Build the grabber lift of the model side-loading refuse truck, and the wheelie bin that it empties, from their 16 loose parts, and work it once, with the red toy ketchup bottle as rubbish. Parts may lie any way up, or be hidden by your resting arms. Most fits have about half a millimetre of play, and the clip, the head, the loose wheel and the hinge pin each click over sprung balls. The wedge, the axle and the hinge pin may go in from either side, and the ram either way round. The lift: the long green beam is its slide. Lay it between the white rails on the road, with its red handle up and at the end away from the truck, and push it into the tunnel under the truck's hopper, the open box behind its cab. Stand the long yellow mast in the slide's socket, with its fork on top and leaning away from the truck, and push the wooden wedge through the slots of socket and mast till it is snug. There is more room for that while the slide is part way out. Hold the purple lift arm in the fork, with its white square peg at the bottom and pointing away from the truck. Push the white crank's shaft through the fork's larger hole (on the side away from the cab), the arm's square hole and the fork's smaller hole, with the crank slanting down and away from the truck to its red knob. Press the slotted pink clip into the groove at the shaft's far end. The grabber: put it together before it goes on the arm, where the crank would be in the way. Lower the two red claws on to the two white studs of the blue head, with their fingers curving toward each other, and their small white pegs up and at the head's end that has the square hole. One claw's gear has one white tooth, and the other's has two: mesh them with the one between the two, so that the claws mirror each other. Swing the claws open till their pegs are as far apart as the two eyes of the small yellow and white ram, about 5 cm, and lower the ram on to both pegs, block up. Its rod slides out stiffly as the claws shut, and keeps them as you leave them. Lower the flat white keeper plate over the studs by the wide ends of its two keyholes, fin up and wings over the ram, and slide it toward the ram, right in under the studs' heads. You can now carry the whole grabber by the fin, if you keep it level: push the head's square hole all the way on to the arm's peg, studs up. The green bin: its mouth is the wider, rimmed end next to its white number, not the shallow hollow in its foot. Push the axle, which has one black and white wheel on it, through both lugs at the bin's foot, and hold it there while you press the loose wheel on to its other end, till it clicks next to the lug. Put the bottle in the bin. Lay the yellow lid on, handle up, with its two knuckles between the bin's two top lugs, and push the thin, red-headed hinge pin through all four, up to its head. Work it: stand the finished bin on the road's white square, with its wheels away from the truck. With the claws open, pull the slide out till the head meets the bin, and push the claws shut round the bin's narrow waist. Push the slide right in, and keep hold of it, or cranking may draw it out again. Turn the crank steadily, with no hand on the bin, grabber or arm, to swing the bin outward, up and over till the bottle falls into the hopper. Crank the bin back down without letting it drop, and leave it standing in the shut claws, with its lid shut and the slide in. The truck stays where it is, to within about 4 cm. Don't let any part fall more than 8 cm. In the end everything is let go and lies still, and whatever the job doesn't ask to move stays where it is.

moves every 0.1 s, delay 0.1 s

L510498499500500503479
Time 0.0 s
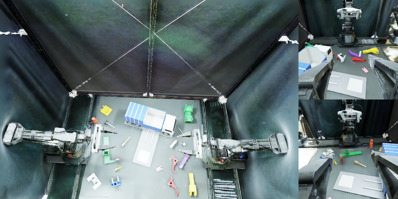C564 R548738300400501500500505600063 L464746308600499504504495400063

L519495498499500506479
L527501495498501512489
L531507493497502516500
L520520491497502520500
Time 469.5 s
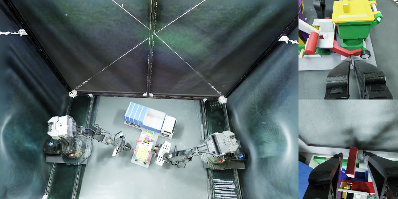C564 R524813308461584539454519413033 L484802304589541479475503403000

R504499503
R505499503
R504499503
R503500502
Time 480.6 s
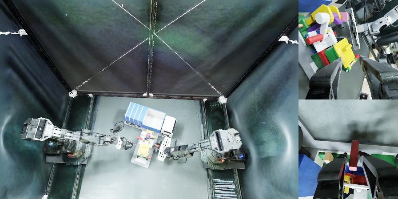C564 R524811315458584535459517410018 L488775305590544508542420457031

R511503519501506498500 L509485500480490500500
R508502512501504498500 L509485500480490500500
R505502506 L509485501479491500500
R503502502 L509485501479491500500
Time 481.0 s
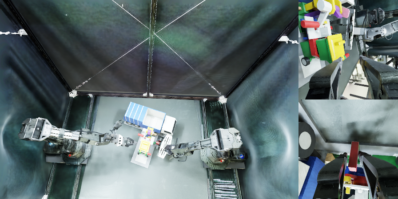C564 R526811319460584538455518412018 L490771305588547508547413485031

R502501501 L509485503480491500500
R502501502 L509485504480491500500
R502501502 L509485504479491499500
R502501501 L508485504479491499500
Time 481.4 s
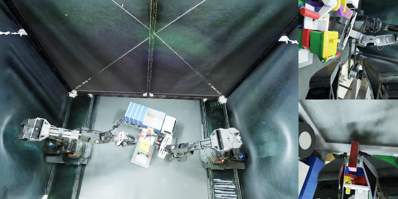C564 R526811319460584538455518412018 L491767306587549506548414514031

R502501501 L508486504480491499500
R502501502 L508485504480491500500
R502501501 L508486505479491500500
R502501502 L509485506479491499500
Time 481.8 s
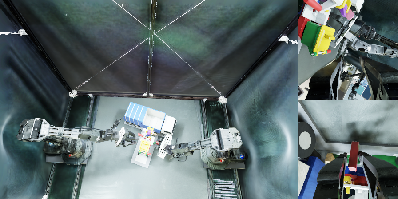C564 R526811319460584538455518412018 L493763308586551504545421541031

R502501502 L508486506479491499500
R502501501 L508486506479492499500
R502501501 L507489503486495499500
R502501501 L507489504487496498500
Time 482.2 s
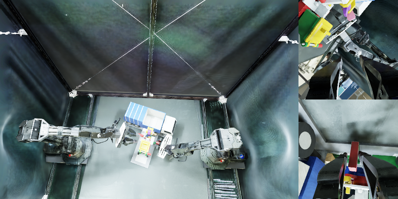C564 R526811319460584538455518412018 L494760310585552501540433563031

R502502502 L507489503486495498500
R502502501 L507489504486495499500
R502501502 L507490505486495499500
R502501502 L507490505485495499500
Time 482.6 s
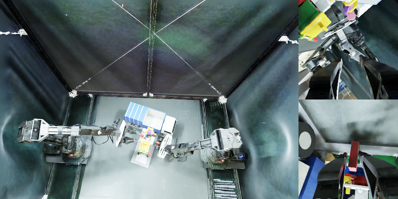C564 R526811319460584538455518412018 L495757312586551498535444575031

R502501501 L506492505486495499500
R502501501 L506494503491497499500
R502501502 L506496501496499500500
R502501502 L506496499
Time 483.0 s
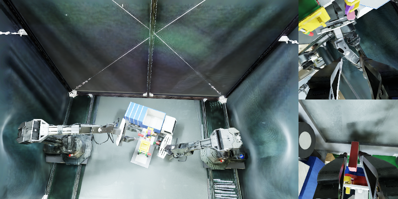C564 R526811319460584538455518412018 L495756313586551497531453583031

R502501501 L505497499
R502501501 L505498499
R502502502 L505498499
R502501502 L504499499
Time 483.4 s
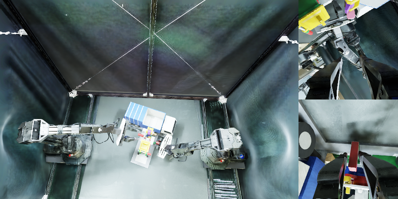C564 R526811319460584538455518412018 L496755313586551496531453583031

R502501501 L502499499
R502501502 L502499500
R502501502
R502501501
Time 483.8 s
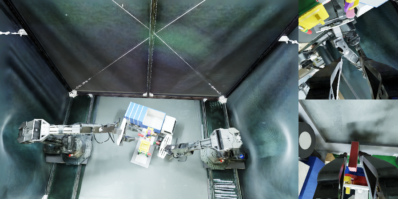C564 R526811319460584538455518412018 L496755313586551496532453583031

R502502501
R502501501
R502501501 L500499503492497500500
R502501502 L501498507484493500500
R502501502 L500499511480491500500
R502501502 L500500511479491500500
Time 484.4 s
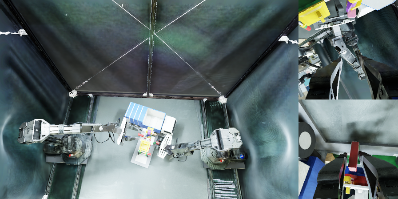C564 R526811319460584538455518412018 L497754315586550494526466590031

R502501501 L499502511478491500500
R502501502 L498504510478491501500
R502501501 L497506509478491501500
R502501501 L497508507478492501500
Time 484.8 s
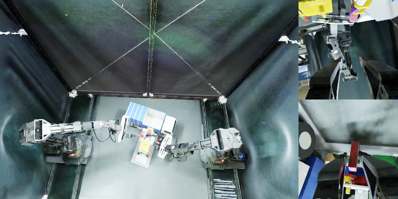C564 R526811319460584538455518412018 L497755319587549490516491598031

R502501502 L496510506477492502500
R502501502 L495512504476492502500
R502501501 L493515504476492503500
R502501501 L493516503476492503500
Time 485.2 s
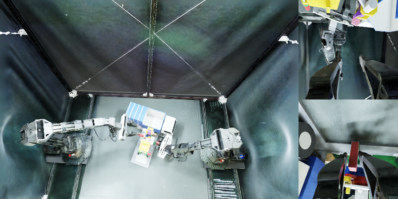C564 R526811319460584538455518412018 L497756322587546486507517598031

R502501501 L493515502476492502500
R502501502 L493515502476492502500
R502501501 L493515501476492502500
R502501501 L493515501476492502500
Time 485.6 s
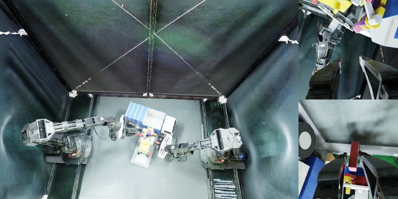C564 R526811319460584538455518412018 L495759324588544482497543590031

R502501502 L493515500476492502500
R502501502 L493515500476492501500
R502501502 L493515500475492501500
R502501501 L492515499475492501500
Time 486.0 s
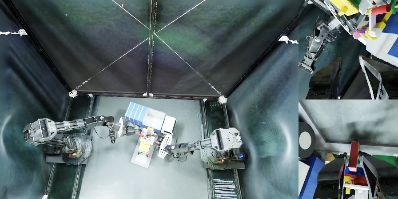C564 R526811319460584538456518412018 L494763326590539479489565575031

R502501501 L492513499475492501500
R502501501 L492514499475491501500
R502501502 L493514500475491501500
R502501502 L493515500475491501500
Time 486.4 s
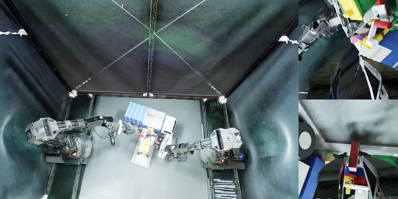C564 R526811319460584538456518412018 L493767327592534478482583554031

R502501502 L494514500475491501500
R502501501 L494514500475491501500
R502501502 L493514499475491501500
R502502501 L492515500475491500500
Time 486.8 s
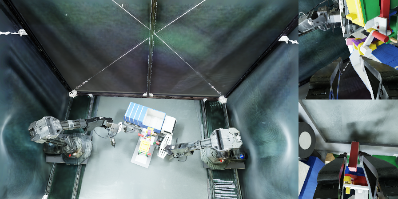C564 R526811319460584538456518412018 L491771328594528479477594524031

R502501502 L492514499475491500500
R502501501 L492514499475491500500
R502501501 L492514499475491500500
R502502501 L492514499475490500500
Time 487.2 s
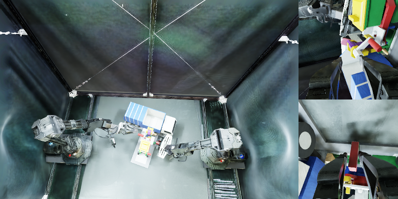C564 R526811319460584538456518412018 L490775329596523481476597499031

R502501501 L491514499475490500500
R502501502 L491514498475490500500
R502501502 L491514497476491500500
R502501501 L492514496476491500500
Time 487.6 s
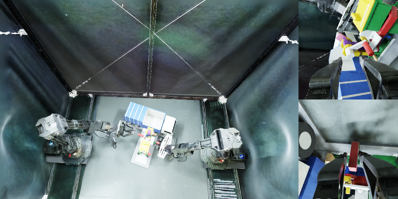C564 R526811319460584538456518412018 L488779330598518488479593470031

R502502501 L492514496476491499500
R502501501 L491515495476490499500
R502501502 L491515495482492501500
R502501502 L491515494487495502500
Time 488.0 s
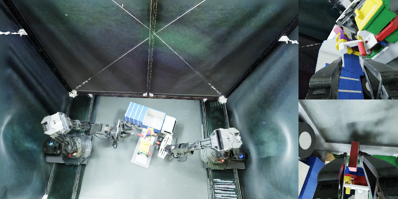C564 R526811319460584538456518412018 L487784330599515494484583446031

R502501501 L491513495491497502500
R502501501 L491512495492497502500
R502501502 L491511495492498502500
R502501501 L492511494492498502500
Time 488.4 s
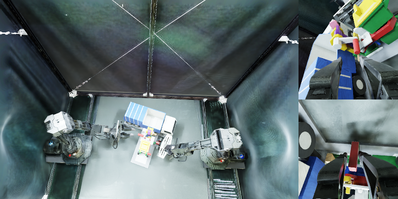C564 R526811319460584538456518412018 L485788330598517497485578439031

R502501501 L492511495493498502500
R502501502 L493509494494499502500
R502501501 L493506494496499501500
R502501501 L494504494
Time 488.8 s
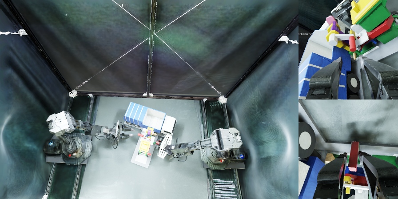C564 R526811319460584538456518412018 L484790331598518498485575435031

R502502501 L495503494
R502501502 L495503494
R502501501 L495502494
R502501501 L496502495
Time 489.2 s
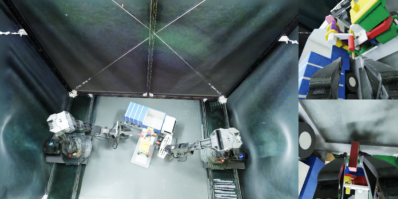C564 R526811319460584538456518412018 L484791330598519498485574434031

R502502501 L497501497
R502501502
R502501501
R502501502
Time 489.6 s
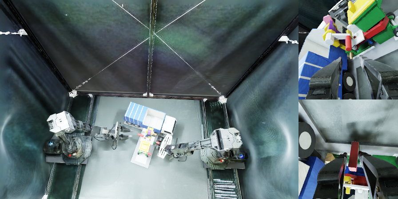C564 R526811319460584538456518412018 L483791329598519498484573434031

R502502501
R502501501
R502502502
R502501502 L507500501501501500500
R502501502 L513501500502502500500
R502501501 L519503501
R502501502 L520504500
R502501501 L519505500
R502502502 L513503501
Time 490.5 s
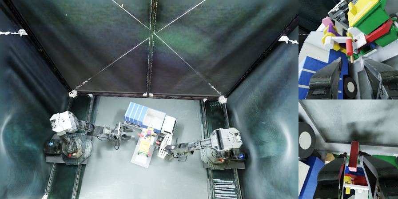C564 R526811319460584538456518412018 L488792329598519497484574434031

R502501502 L511502501
R502501501 L511503501
R502501501 L512503501
R502501501 L512503500
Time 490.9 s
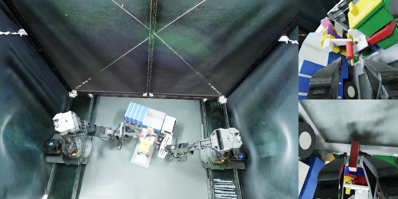C564 R526811319460584538456518412018 L491793328598519497484574434031

R502501502 L512503501
R502501502 L511502501
R502501501 L508502501
R502502501 L505501501
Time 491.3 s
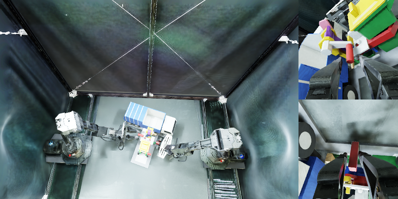C564 R526811319460584538456518412018 L494793328598519497484573434031

R502501502 L504500501
R502502501 L504500501
R502501502 L504499501
R502501502 L503501501
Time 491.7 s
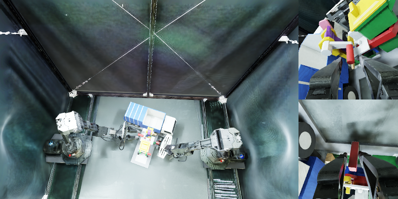C564 R526811319460584538456518412018 L494793329598519497484574435031

R502501501
R502501502
R502501501
R502502502
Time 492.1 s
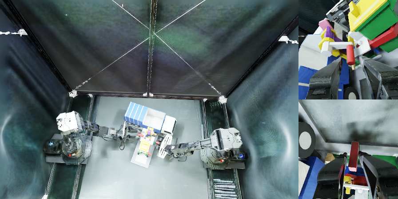C564 R526811319460584538456518412018 L495794329598519497483574435031

R502502501
R502501501
R502501502
R502502502 L500499500500500500469
R502502501 L500499500500501500469
R502501502 L500500500500500500483
R502501501 L500499500500500500488
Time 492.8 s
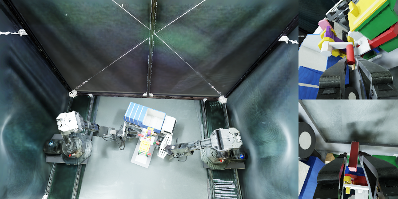C564 R526811319460584538456518412018 L495794329598519496483574435013

R502501501 L500499500500500500488
R502501502 L500499500500500500488
R502501501
R502502501
R502502501
R502501501
R502501502
R502502501
R502502501
R502502502
R502501502
R502501501
R502502502
R502502502
R502501501
R502501502 L499497498
R502502502 L498495496
R502502502 L497491493
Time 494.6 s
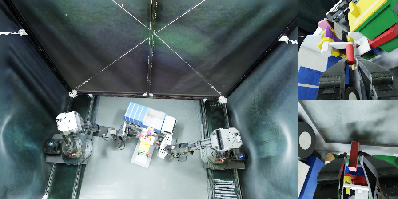C564 R526811319460584538455518412018 L495793328598520496483574435013

R502502501 L496489492
R502502501 L497485492
R502502502 L497482492
R502502501 L498479494
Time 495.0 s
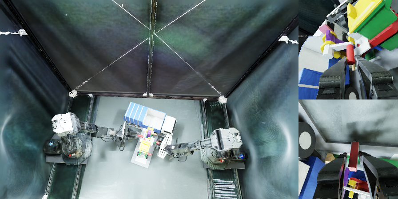C564 R526811319460584538455518412018 L494790327598521497482574435013

R502502501 L499478495
R503502502 L499479497
R502502502 L500477499501501497490
R503502501 L501477502501501497490
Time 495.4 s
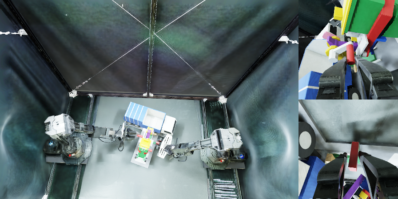C564 R526811319460584538455518412018 L493786326597522497481573434013

R503502501 L502475504502501497490
R503503501 L504474506502501496490
R503503502 L505473508502501496490
R503503502 L507473510502500495490
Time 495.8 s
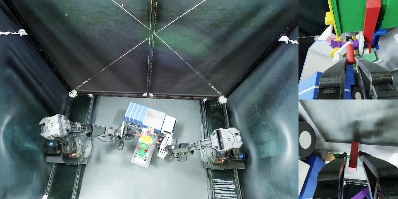C564 R526810319460584538455518412018 L493783326597524496479572434013

R503503501 L507472513503500495490
R502502502 L508472516502500494490
R502502501 L509472519502499494490
R502502501 L509473522502498494490
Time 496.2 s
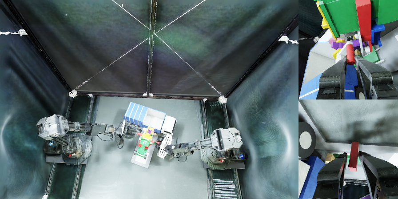C564 R527811319460584538455518412018 L494781327596525492476571434013

R502502502 L510473526503497494490
R502502502 L509474526503496493490
R501502501 L508477528502495493490
L508478530501495493490
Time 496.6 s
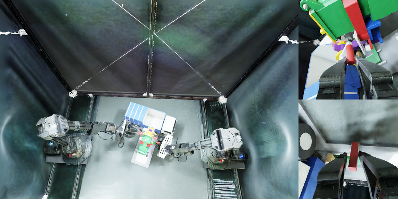C564 R527811319461584538455518413018 L495779328596525490475573436013

L508479533501494494490
L508482533501493495490
L507487534500493496490
L506490534500493496490
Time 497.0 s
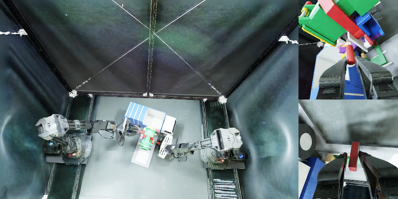C564 R527811319461584538455519413018 L497775330597522490477574437013

L504493531499493497490
L503496527499494499490
L501498522499494499490
L501499518499495500490
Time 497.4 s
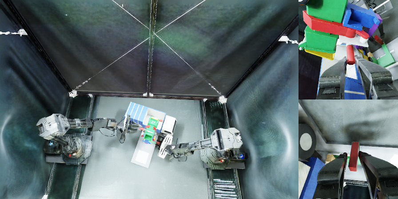C564 R527811319461584538455519413018 L498773334598519492480574436013

L501501515500496500490
L501501513500497500490
L500502511
L500501506
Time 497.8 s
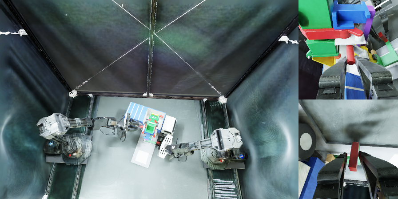C564 R527811319461584538455519412018 L498773338598519495482574435013

hold
L501499497
L501499497
L501499497
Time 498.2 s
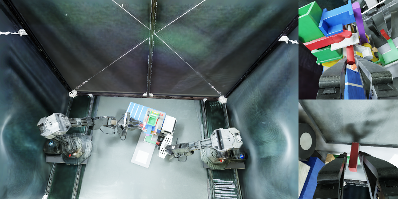C564 R527811319461584538455519412018 L498774339598520497483574435013

L501500497
L501500497
L501500497
L500499498
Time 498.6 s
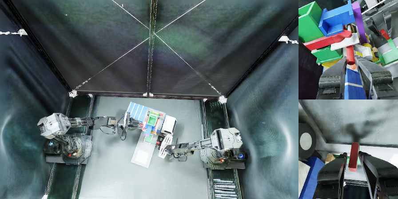C564 R527811319461584538455519412018 L498774339598519497483574435013

L500499498
L500500498
L499499494
L497499492
